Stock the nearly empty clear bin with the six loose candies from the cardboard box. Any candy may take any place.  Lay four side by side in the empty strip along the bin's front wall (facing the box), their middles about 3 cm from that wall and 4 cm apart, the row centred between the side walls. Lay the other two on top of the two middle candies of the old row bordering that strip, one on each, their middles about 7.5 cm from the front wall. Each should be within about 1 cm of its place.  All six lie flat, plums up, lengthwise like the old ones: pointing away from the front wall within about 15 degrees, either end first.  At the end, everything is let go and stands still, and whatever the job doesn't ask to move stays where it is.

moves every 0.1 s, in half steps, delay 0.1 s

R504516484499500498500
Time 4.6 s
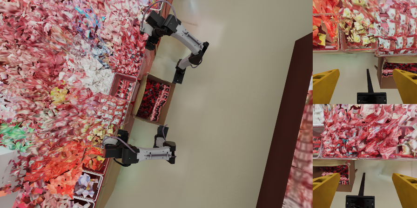C586 R488721371452587513527501596094 L439721208453587515528499596094

R510532470498500494500
R514544456496500493500
R517540453497502497500
R518540449498504499493
R520544448497506497493
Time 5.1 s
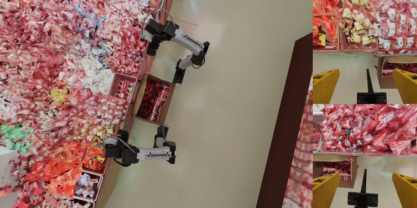C586 R489730363458590508523502597093 L439721208453587515528499596094

R521548445496506495494
R519552446496508493500
R513532467497508497500
R513532467498510499500
R515540460499508498500
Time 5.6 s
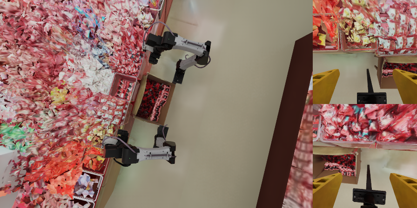C586 R493741352463593505523503597086 L439721208453587515528499596094

R515536462498506499500
R515538462497508497493
R514542458497508497493
R515540460497508497500
R517544459496510495500
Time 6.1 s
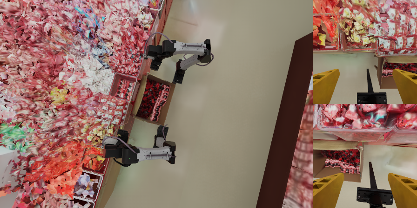C586 R496751342468595503522504597079 L439721208453587515528499596094

R517548455496510495500
R517548455496508495500
R520550456496510493494
R521552454495510491494
R523554453496510489500
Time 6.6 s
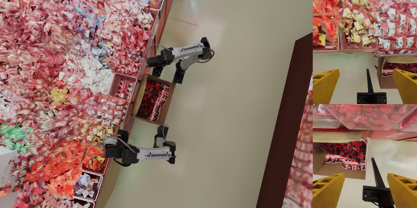C586 R500761332475597501522505597075 L439721208453587515528499596094

R523558453496510487500
R525564453497510484500
R529564451497510482500
R533564450496510480500
R535564450494510479500
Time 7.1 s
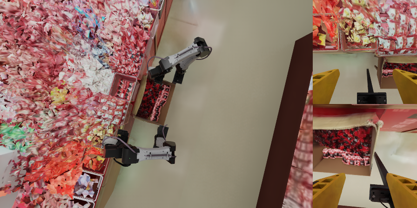C586 R505774322486599500524503597074 L439721208453587515528499596094

R539566448493508477500
R529544464495508483500
R531544463495508483500
R531550457494506481500
R542564452495504476500
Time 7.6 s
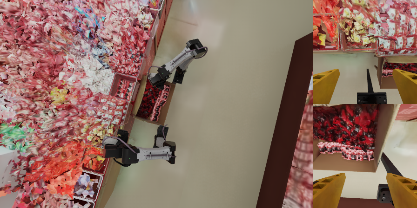C586 R510785313497600499526502597074 L439721208453587515528499596094

R547570454496506474500
R547570454494506475500
R546568459494506475500
R543570464495506478500
R541574469497504482500
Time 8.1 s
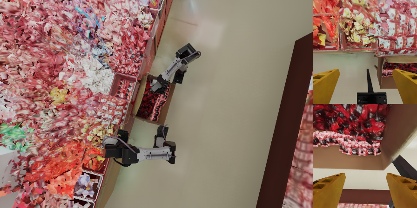C586 R517800304511599496526500597074 L439721208453587515528499596094

R539566478499504484500
R538568486500504485500
R534572487499504490500
R529560493501504491500
R529552499503504491500
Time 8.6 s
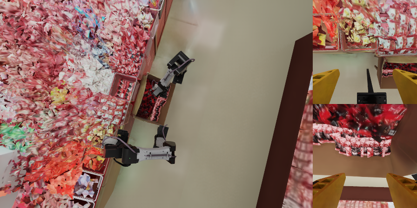C586 R522815300517598495527500596074 L439721208453587515528499596094

R522544497500504494500
R521542500
R521532502
R519528500
R516524499
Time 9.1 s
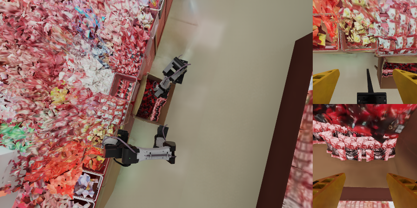C586 R524823299519598495528500596074 L439721208453587515528499596094

R515522500
R515520502
R515520500
R515520500
R515518502
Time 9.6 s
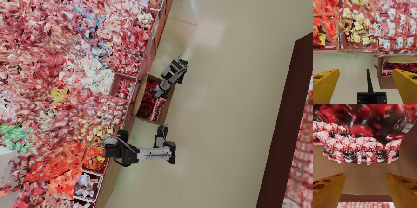C586 R525828299519598495528500596074 L439721208453587515528499596094

R513512502
R511506503
R510502499
R510502499
R508502500
R508502500
R508502500
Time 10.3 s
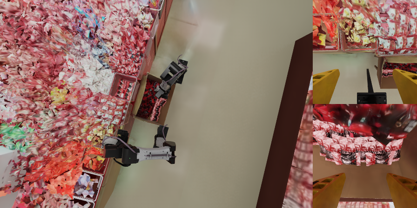C586 R526829299519598495528499596074 L439721208453587515528499596094

R506502500
hold
hold
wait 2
R505508494
R509514487
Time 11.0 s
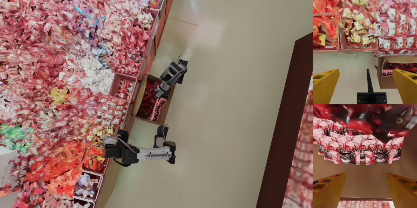C586 R527830299520598495528499596074 L439721208453587515528499596094

R514520483
R511520480
R507524481
R501528483
R496526487
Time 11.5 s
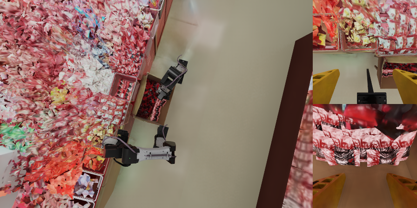C586 R530835297521598496527498596074 L439721208453587515528499596094

R495522489
R492516488
R492514488
R491508490
R491504492
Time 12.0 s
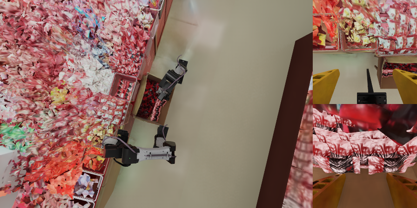C586 R530839297520598496529498596074 L439721208453587515528499596094

R486502494
R482502495
R470502497
R456500501
R446500502
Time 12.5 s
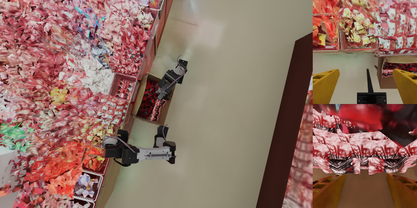C586 R530839296522597495529498596074 L439721208453587515528499596094

R437502507500496508500
R444488503503494516500
R454474500505494524500
R453472483507494529491
R451472471508496531491
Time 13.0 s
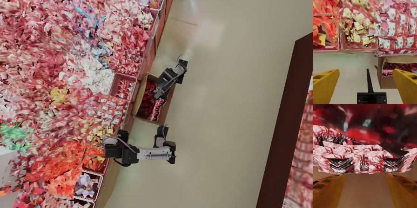C586 R525838297522598495529499596072 L439721208453587515528499596094

R458478467506498527495
R460482471503502522500
R460482471500504521493
R464482471500504521494
R465482467500502519500
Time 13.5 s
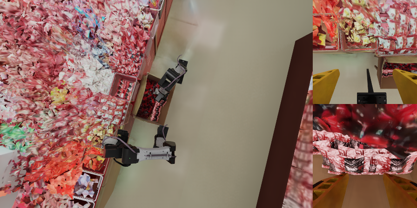C586 R522837294512599500527497596060 L439721208453587515528499596094

R463482468500502519500
R460480466500502519500
R465482469500502519500
R469482474499500517500
R471484480498474513500
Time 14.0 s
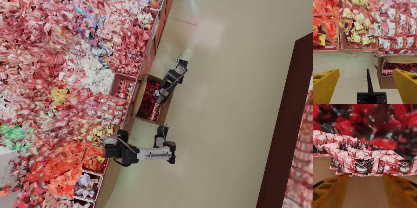C586 R520836291506600501528497596059 L439721208453587515528499596094

R471484482497448511500
R473484481497412509495
R476484484497386509495
R479484486496366507494
R479486486494356508500
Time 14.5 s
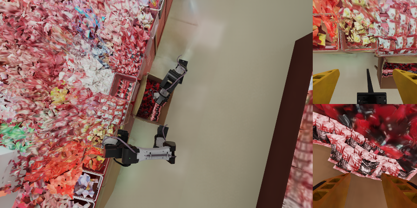C586 R519836290504600502497499600055 L439721208453587515528499596094

R478486484494352508495
R479486486496352507500
R479486486496366507500
R479486486496378507500
R480486483496416507500
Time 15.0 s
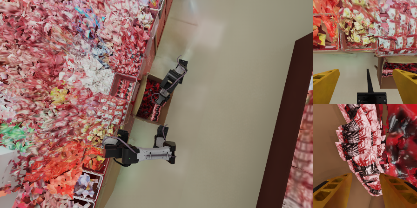C586 R519836290504600502424502564049 L439721208453587515528499596094

R481484485496448507500
R481484485496472507500
R481486485495484506500
R481486485495490506500
R481486485495492506500
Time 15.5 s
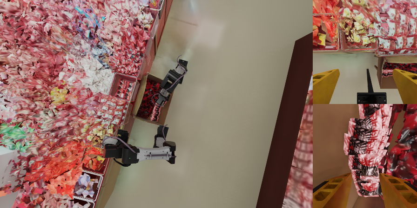C586 R519836291503600502406502535049 L439721208453587515528499596094

R480486483496496507500
R485488486495498506500
R491492492
R498496499
hold
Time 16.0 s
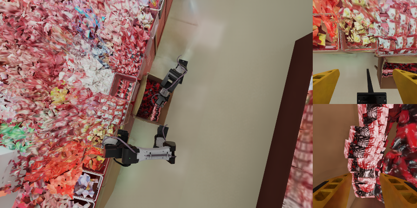C586 R517834288500600500405500532049 L439721208453587515528499596094

hold
R498506501500502500500
R496512501500506500500
R497514505502506499500
R499520504502506499500
R500526506504506499500
R504528511503506497500
R507532515505506496500
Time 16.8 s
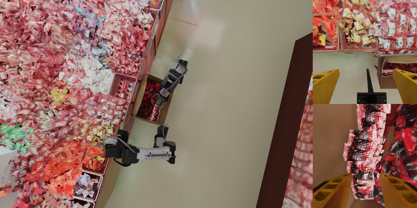C586 R516835287499600499405499532049 L439721208453587515528499596094

R509534516505506496500
R509534516505506496500
R509532516505506496500
R509530516505506496500
R509526514505506496500
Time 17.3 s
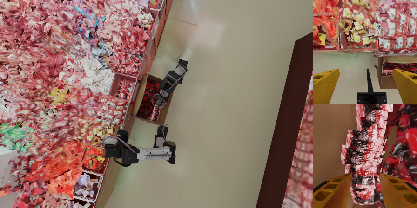C586 R516838287499600498405499532049 L439721208453587515528499596094

R509522514505506496500
R506520513505506496500
R509520514505506496500
R509520514505504496500
R509520516505504494500
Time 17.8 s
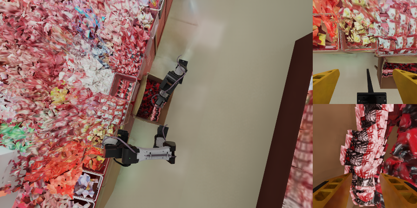C586 R516838287499600499405499532049 L439721208453587515528499596094

R506514513505504496500
R502508508
hold
hold
hold
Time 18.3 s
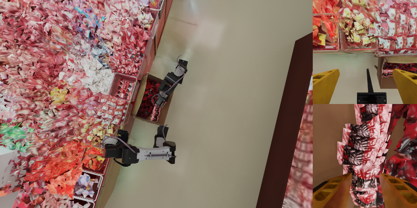C586 R517841289500600501406500534049 L439721208453587515528499596094

R500500500500500500495
R500500500500500500495
R502500499500500500495
R502500499500500500495
R502500499499500498495
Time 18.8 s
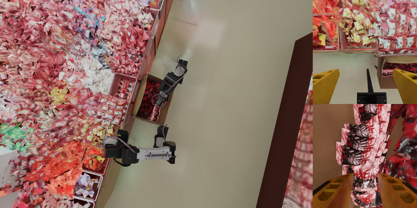C586 R517841289500600501406500534042 L439721208453587515528499596094

R502500499499500498495
R500500500500500500495
R500500500500500500495
R500500500500500500495
R500500500500500500495
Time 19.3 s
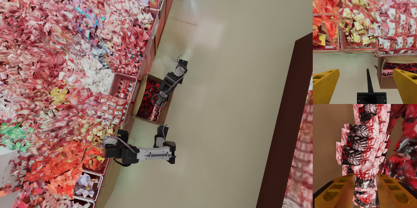C586 R517841289500600501406500534034 L439721208453587515528499596094

R500500500500500500495
R500500500500500500495
R500500500500500500495
R500500500500500500508
hold
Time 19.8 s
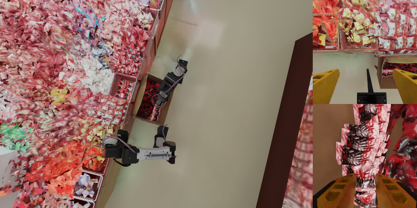C586 R517841289500600501406500534031 L439721208453587515528499596094

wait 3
R500476500498504501500
R498454501498510501500
R496426499494516502500
R489406491489520505500
R485394492487528506500
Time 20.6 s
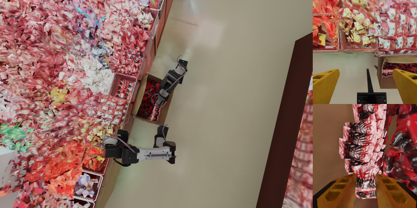C586 R517835290501600502408500539031 L439721208453587515528499596094

R486392494487532504500
R484390495485540505500
R481390493481544506500
R478392490479548506500
R475394487477550507500
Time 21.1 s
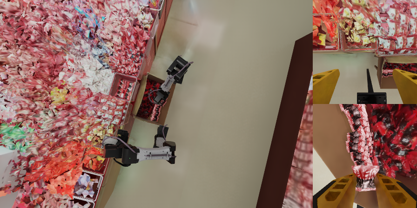C586 R513814290497600497419500558031 L439721208453587515528499596094

R468394483478550509500
R463390480476550511500
R455388483477552513500
R450386486479552513500
R443386490479552515500
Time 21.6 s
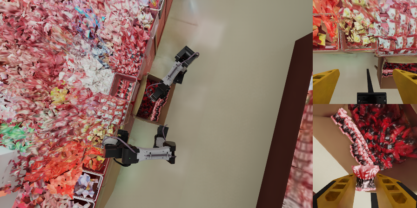C586 R507794289490599489441503581031 L439721208453587515528499596094

R437386492480550517500
R429384499483550520500
R421382501484550522500
R416382505486550523500
R411380509487550525500
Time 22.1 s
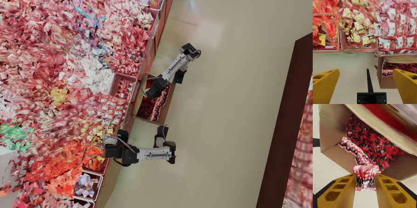C586 R494774288479596485469508595031 L439721208453587515528499596094

R403388511491550524500
R396400515494550521500
R401430518496544516500
R410450519498538515500
R424460519500530513500
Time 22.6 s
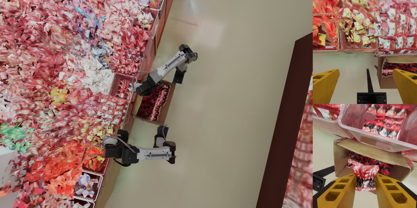C586 R476755289463592487495513599031 L439721208453587515528499596094

R427468520501526510500
R431474519502524508500
R436480518502520506500
R456486514502516506500
R464486513502512506500
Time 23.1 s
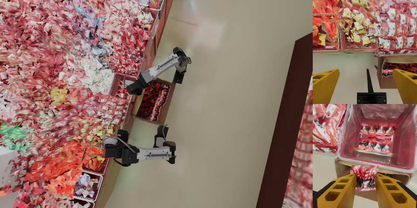C586 R459751291457590493513513598031 L439721208453587515528499596094

R468486510502510506500
R468486510502510506500
R474490510501508504500
R478488511503508503500
R480488510503508503500
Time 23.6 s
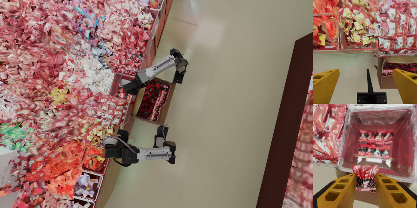C586 R453751292456589495518514597031 L439721208453587515528499596094

R480488508501508504500
R480490510501506504500
R485490511503506503500
R490490509
R495490506
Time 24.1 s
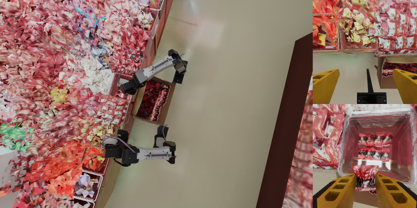C586 R450751293455589497521514597031 L439721208453587515528499596094

R495488506
R497488505
R497490505
R499496504
hold
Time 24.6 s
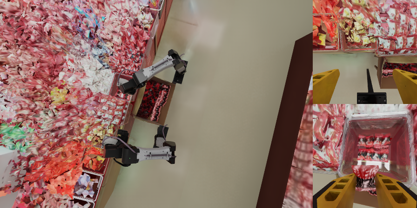C586 R449750293454589498522513597031 L439721208453587515528499596094

hold
hold
hold
R480516508487496491500
R457534517477494480500
R462536514480494481500
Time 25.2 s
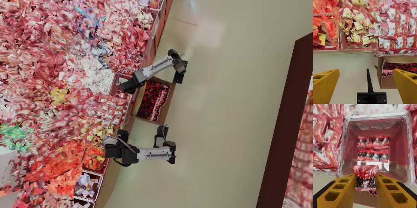C586 R447750295455589497523515596031 L439721208453587515528499596094

R475554499475488474500
R483560486468482472500
R490570474461480468500
R497580476460484464500
R509578462458484465500
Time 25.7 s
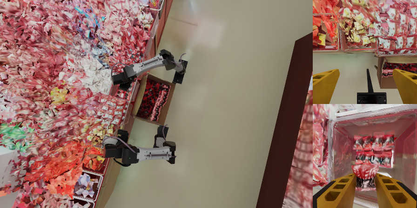C586 R440761300471594483527525593031 L439721208453587515528499596094

R515570447455486468500
R520560444454488474500
R520556444457490476500
R528558449463492476500
R530562453470494478500
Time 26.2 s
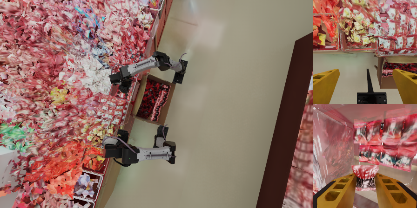C586 R440773294486591462529541587031 L439721208453587515528499596094

R531560457476496478500
R529554460480496481500
R528552462482496483500
R529548464485496484500
R529540470490498486500
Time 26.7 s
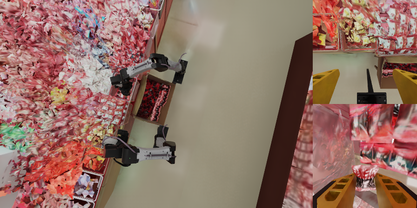C586 R441781290492588453532547582031 L439721208453587515528499596094

R527536471490496488500
R529534470490496488500
R528534468490494488500
R529534472492494488500
R529534472492494488500
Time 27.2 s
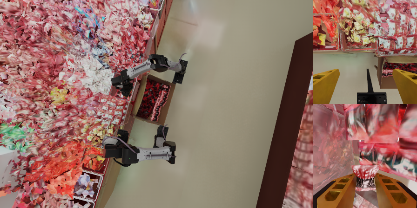C586 R442785287494586450534549580031 L439721208453587515528499596094

R529534472493496490500
R529534472493496490500
R530532474494494487500
R526526477493494490500
R523522480493494490500
